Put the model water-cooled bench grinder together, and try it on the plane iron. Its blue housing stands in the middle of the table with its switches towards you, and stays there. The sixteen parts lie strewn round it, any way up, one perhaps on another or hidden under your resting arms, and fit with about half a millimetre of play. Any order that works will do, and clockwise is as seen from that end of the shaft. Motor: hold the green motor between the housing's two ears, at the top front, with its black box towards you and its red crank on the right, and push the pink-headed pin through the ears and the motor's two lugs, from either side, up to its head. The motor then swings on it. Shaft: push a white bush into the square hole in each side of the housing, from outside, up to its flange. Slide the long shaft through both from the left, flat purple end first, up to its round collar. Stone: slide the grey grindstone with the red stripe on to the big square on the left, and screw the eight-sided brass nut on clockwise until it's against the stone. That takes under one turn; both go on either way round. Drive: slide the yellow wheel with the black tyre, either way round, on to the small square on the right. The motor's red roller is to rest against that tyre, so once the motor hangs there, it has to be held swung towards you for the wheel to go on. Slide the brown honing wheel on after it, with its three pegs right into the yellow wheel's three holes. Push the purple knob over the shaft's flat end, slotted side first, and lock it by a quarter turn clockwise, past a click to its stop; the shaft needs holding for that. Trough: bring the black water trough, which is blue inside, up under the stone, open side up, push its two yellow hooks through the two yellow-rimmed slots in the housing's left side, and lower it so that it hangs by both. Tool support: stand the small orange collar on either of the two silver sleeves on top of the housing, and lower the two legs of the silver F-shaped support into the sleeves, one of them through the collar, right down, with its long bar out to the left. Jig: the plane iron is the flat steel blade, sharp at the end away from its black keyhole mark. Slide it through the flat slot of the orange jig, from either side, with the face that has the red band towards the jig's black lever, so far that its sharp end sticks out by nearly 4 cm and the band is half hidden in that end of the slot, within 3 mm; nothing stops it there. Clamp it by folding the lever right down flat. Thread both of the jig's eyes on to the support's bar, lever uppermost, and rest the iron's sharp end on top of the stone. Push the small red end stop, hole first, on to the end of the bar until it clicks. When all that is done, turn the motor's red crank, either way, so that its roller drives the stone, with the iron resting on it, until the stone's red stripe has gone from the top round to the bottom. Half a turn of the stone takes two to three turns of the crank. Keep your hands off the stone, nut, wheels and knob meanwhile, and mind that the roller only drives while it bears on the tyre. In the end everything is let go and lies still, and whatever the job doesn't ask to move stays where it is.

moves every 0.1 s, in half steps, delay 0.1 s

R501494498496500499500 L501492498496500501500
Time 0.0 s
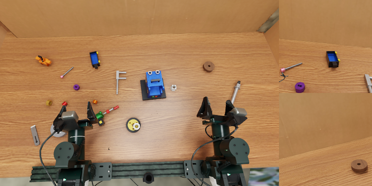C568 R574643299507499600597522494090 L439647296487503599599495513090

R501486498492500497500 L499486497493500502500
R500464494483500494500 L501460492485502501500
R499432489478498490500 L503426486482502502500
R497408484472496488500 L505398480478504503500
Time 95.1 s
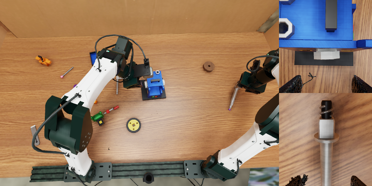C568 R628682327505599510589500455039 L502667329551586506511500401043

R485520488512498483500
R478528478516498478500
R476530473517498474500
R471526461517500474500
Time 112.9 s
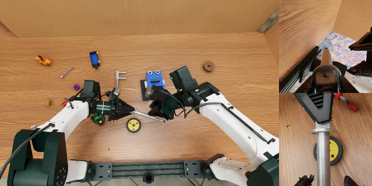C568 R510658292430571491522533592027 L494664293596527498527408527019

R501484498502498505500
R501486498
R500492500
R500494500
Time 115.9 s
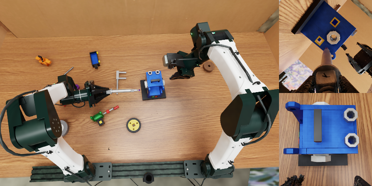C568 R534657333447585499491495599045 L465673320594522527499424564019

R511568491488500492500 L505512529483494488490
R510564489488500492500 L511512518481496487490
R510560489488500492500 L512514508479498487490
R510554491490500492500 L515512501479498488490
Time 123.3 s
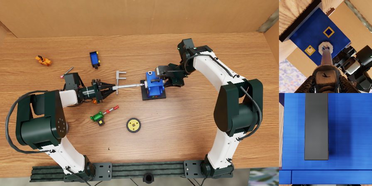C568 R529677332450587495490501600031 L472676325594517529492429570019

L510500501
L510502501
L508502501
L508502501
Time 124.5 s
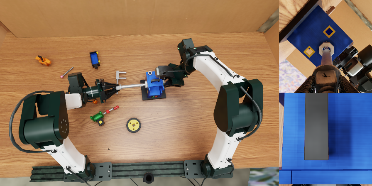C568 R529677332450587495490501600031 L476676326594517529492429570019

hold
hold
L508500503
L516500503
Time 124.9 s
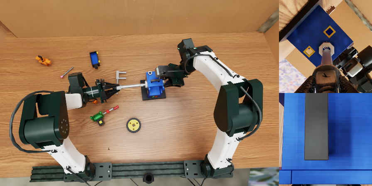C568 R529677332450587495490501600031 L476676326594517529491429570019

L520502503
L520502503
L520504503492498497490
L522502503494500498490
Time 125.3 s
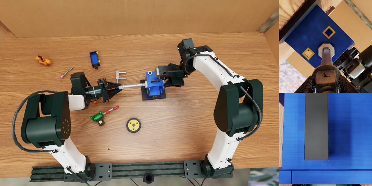C568 R529677332450587495490501600031 L479676326594517530492427568019

L523502501492502497490
L518502502493502496490
L518502502495502496490
L518502502495502496490
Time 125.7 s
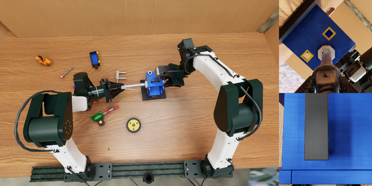C568 R529677332450587495490501600031 L482676326594518530491428569019

L520502503495502496490
L522502503498504495490
L528502505498504495490
L530502506497504497490
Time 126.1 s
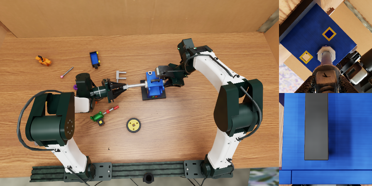C568 R529677332450587495490501600031 L485676327593518531491428569019

L524502504495504496490
L518500504497504497490
L518500504
L518500504
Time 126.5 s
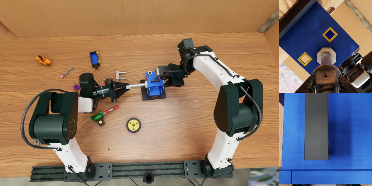C568 R529677332450587495490501600031 L488676327593518531491429570019

L518500504
L518500504
L521500505
L526500505
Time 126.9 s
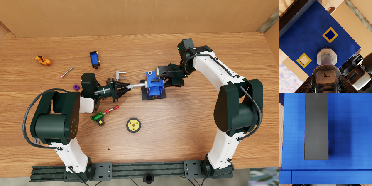C568 R529677332450587495490501600031 L489676327593518531491429570019

L528500505
L530500506
L530500504
L530500504
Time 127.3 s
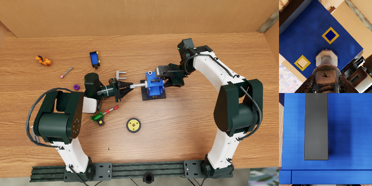C568 R529677332450587495490501600031 L493676327593518531491429570019

L530500506
L530500506
L530500506501504496490
L528500505501506496490
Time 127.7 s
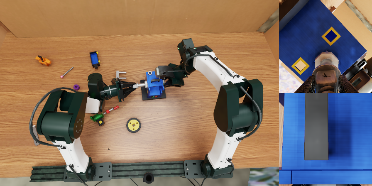C568 R529677332451587495490501600031 L496676328593518531490430570019

L530498506501506496490
L533498507
L540498507
L546498507
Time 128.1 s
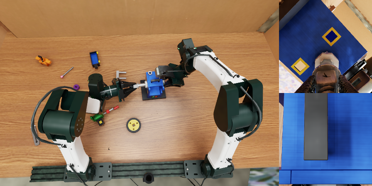C568 R529677332451587495490501600031 L496676328593517531489430571019

L551496507504506499490
L548496508503506499490
L540496505503506499490
L542496506503508497490
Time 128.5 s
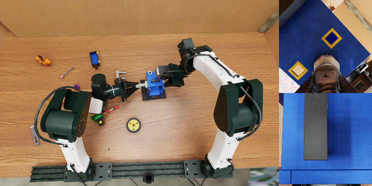C568 R529677332451587495490501600031 L499676328593518532489430570019

L546496507503508497490
L544496507501508496490
L540496505501508496490
L540496505503508499490
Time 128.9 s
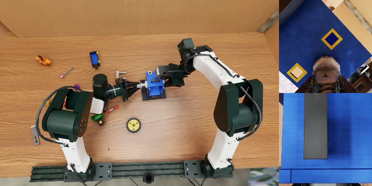C568 R530677332451587495490501600031 L500676328593518533489430570019

L539496505503508499490
L538494507503508497490
L538494507503508497490
L539496505503508499490
L539496505503508499490
R497500497 L538494507503508497490
R497500497 L536494506503508497490
R497500497 L537496504503508499490
R497500497 L537496504503508499490
R497500497 L536494506503508497490
R497500497 L536494506503508497490
R497500497 L539498505501504498490
R497500497 L541500504500500500490
R497500497 L540500505
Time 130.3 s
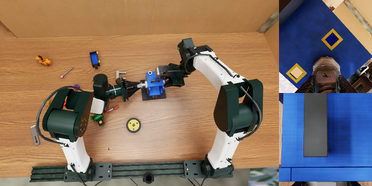C568 R530677332452587495490501600030 L501676329593518533488430571019

R495500496 L539502505
R492500497 L530502504
R491500495 L525502507
R491500497 L525502507
R491500497 L527500507
R491500495 L527500507
R491500497 L527500507
R491500495 L527500507
R491500497 L527500507
R491500495 L528502505
R491500497 L527500507
R491500495 L527500507
R491500495 L527500507
R491500497 L527500507
R491500497 L527500507
R491500495 L527500507
R491500495 L520500505500500500509
R491500497 L511500504
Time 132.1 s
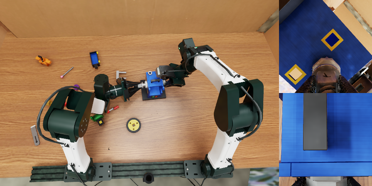C568 R531677332452588495491501600030 L502676329593518533488431571019

R491500497 L506502502
R491500495 L500500500
R491500497 L498502499
R491500495
R493500496 L505502498
R493500496 L511500498
R491500495 L515502499
R493500496 L520502498
R493500496 L523502500
R493500496 L525502500
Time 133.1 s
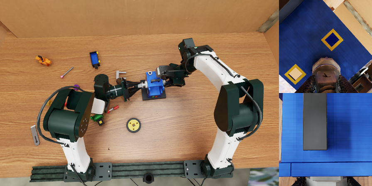C568 R531677332452588495491501600031 L502676329593518533488431571019

R493500496 L527502501
R493500496 L529502502
R493500496 L531502502
R493500496 L533502503
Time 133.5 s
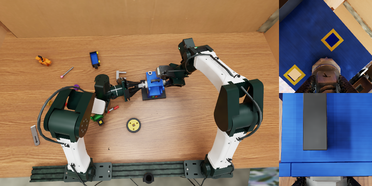C568 R531677332452588495491501600031 L502676329592518534487431571019

R493500496 L533502503
R493500496 L533502503
R493500496 L528500503
R493500496 L524502504
R493500496 L524500504
R493500496 L524502504
R493500496 L524502504
R493500496 L524502504
R493500496 L524502504
R493500496 L524502504
R493500496 L524502504
R493500496 L524502504
R493500496 L524502504
R493500496 L524500504
R493500496 L524502504
R493500496 L524502504
R493500496 L524502504
R493500496 L518500504
R493500496 L512500502
R493500496 L506500502500500500500
R493500496 L500500500
R493500496 L498500499
R493500496
R493500496 L504500499
R493500496 L511500498499502504500
R493500496 L513500498
R493500496 L517500500500502506500
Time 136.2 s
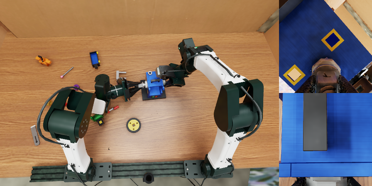C568 R531677332452588495491501600031 L502676329592519534487432572019

R493500496 L521500501502504501500
R493500496 L525500502505504498500
R493500496 L527502501505506498500
R493500496 L525504502505506498500
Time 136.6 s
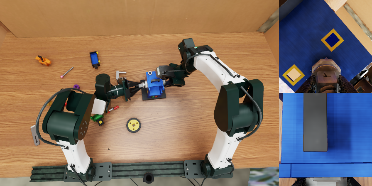C568 R531677332452588495491501600031 L503676329592520535487432572019

R495500496 L521504501503506499500
R495500496 L519504500501506498500
R495500496 L519504500
R495500496 L519504500501506498500
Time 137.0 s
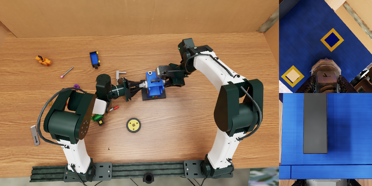C568 R530677332452587495491501600031 L503676329592519535487431572019

R495500496 L519504500503506499500
R495500496 L518504502
R497500497 L516504501
R497500497 L516504501
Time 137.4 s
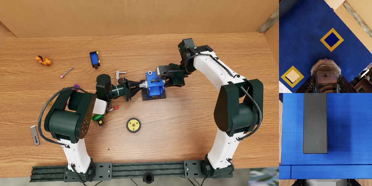C568 R530677332452587495491501600031 L504676329592519535487431571019

R495500496 L516504501
R495500496 L515504501
R497500497 L511504499
R497500497 L508504501
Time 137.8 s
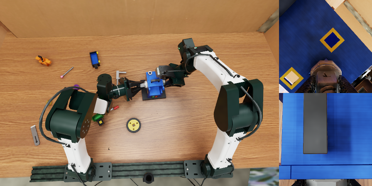C568 R530677332452587495491501600031 L505676329592518534488431571019

R497500497 L508504501
R497500497 L508504501
R497500497 L509504499
R495500496 L509504499
R497500497 L508504501
R497500497 L508504501
R497500497 L509504499
R497500497 L509504499
R497500497 L508504501498502499490
R497500497 L508504501
R497500497 L508504501
R497500497 L509504499
R497500497 L509504499
R497500497 L508504501
R497500497 L508504501
R497500497 L509504499
R497500497 L508504501
R497500497 L508504501
R497500497 L508504501
R497500497 L509504499
R497500497 L508504501
R497500497 L508504501
R497500497 L509504499
R497500497 L509504499
R497500497 L508504501
R497500497 L508504501
R497500497499498502514 L508502501
R497500497499498502514 L508502501
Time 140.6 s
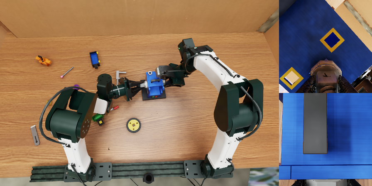C568 R530677332451587495491501600031 L505676329592518534488431571018

R497500497499498502512 L509504499
R504498501 L508504501
R504498501 L508504501
R504498501 L508504501
R511490504500502500500 L508504501
R519484506 L508504501
R522476510 L508502501
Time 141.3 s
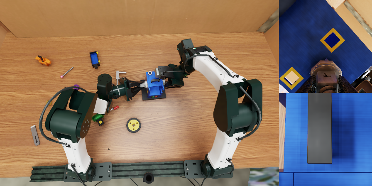C568 R529678331451587494490501599043 L505676329592518534488431571018

R527470514505502498500 L508502501
R536448519508502496500 L508504501
R549428519508502496500 L508502501
R559414520508504496500 L508502501
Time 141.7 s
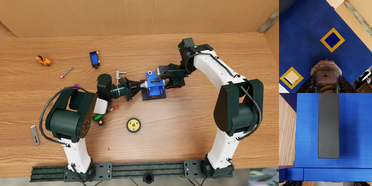C568 R530675330450586491489504599044 L505676329592518533488431571018

R562412521512504496500 L508502501
R550432526516502495500 L508502501
R540450524517502493500 L508502501
R531464519515502493500 L508502501
